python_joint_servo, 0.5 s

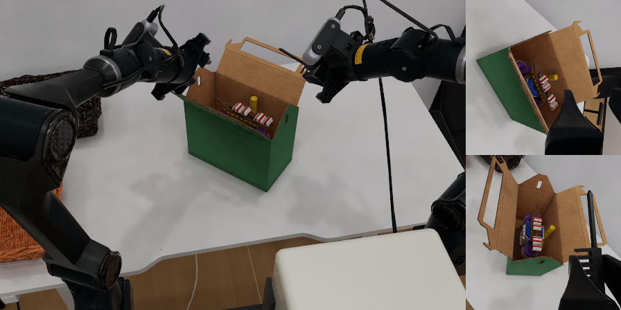R joints 34 64 -41 -11 20 -16, 288 -130 357, 65 39 -65, 71 -63 33, 23. L joints -28 82 -53 -24 14 -37, 355 84 339, 60 -47 -65, 20 -69 69, 42. Camera -399 157 989, 63 -12 -77, -19 -98 0
right.servo_j([0.593, 1.116, -0.724, -0.187, 0.345, -0.274])
right.gripper.move(0.023)
left.servo_j([-0.496, 1.425, -0.922, -0.418, 0.245, -0.651])
left.gripper.move(0.042)

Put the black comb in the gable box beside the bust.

right.servo_j([0.612, 1.371, -1.096, 0.086, 0.588, -0.378])
right.gripper.move(0.000)
left.servo_j([-0.419, 1.422, -0.873, -0.550, 0.342, -0.711])
left.gripper.move(0.043)
